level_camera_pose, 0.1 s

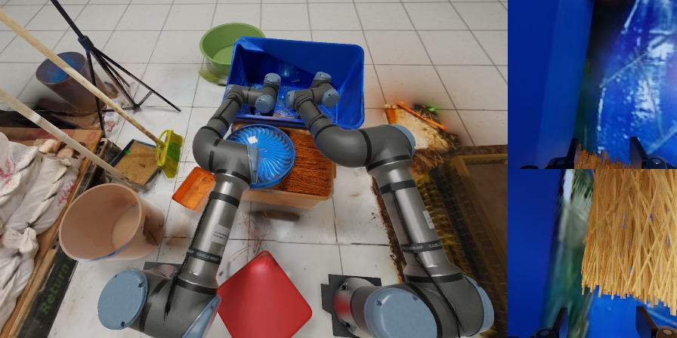R 219 960 708, -28 90 -34, 2 36 93, 63. L 33 966 738, -11 98 -15, -2 15 99, 50. Camera 1015, -2 89 45, 100 3 0
R555740427472590466502536593063 L508742434489598485498515599050

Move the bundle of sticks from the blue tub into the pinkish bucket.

R553741427472590466503537593064 L509743434488598484498515599049
